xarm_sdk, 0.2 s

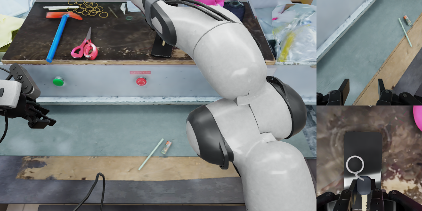R 730 -16 369, 13 -1 -99, -13 -99 -1, 24. L 429 357 291, 27 -36 -89, -79 -61 0, 49. Camera -2 7 933, 59 0 -80, 0 -100 0
right.set_servo_cartesian([730.1, -15.7, 369.3, -179.7, -7.5, -7.7])
right.set_gripper_position(235)
left.set_servo_cartesian([428.5, 356.7, 290.9, 179.7, -26.9, -52.0])
left.set_gripper_position(473)

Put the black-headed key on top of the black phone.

right.set_servo_cartesian([733.0, -15.2, 353.9, -180.1, -7.7, -9.7])
right.set_gripper_position(2)
left.set_servo_cartesian([428.7, 356.9, 291.0, 179.8, -26.9, -52.0])
left.set_gripper_position(468)
